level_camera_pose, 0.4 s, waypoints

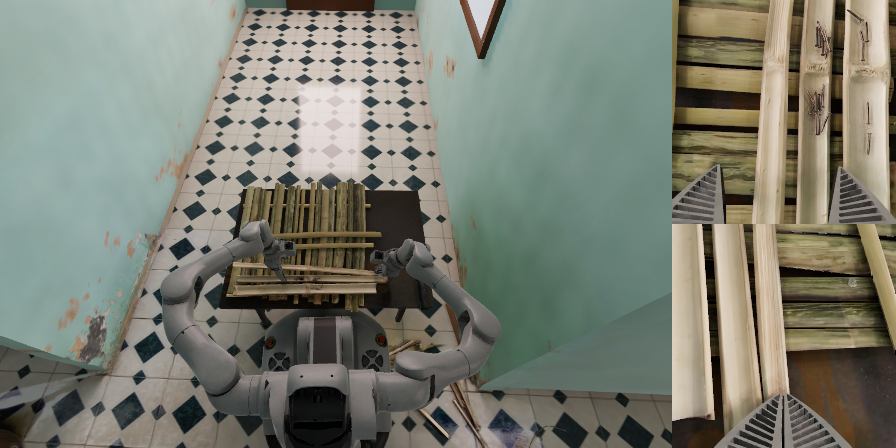R 171 1369 665, -29 93 21, 14 -18 97, 0. L -224 1347 668, 15 99 5, 2 5 -100, 93. Camera 1408, 0 83 55, 100 0 0
R543842416471593521514482597000 L444837417515599505502505400093

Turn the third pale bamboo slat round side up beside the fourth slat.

R543843416470593521514483597000 L444837417515599506502505400095
